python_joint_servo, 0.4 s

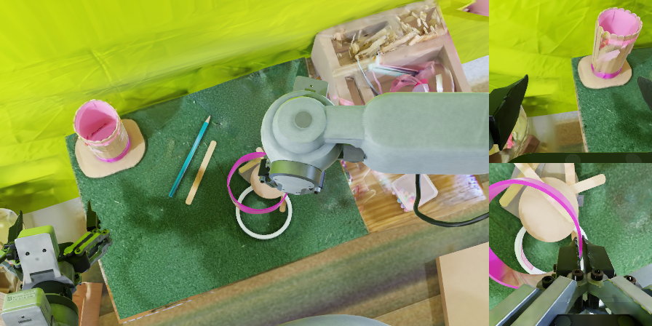R joints 10 47 -57 111 160 9 84, 369 -118 58, 1 -1 -100, -51 -86 0, 4. L joints 81 -40 -20 -138 -59 31 -39, 429 212 158, 83 -11 -55, -14 -99 -1, 92. Camera 171 21 1087, 24 -8 -97, -33 -95 0
right.servo_j([0.168, 0.817, -1.000, 1.937, 2.797, 0.158, 1.465])
right.gripper.move(0.004)
left.servo_j([1.421, -0.689, -0.351, -2.405, -1.025, 0.547, -0.678])
left.gripper.move(0.092)

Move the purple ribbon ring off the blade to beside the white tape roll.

right.servo_j([0.169, 0.966, -1.023, 1.946, 2.748, 0.306, 1.502])
right.gripper.move(0.000)
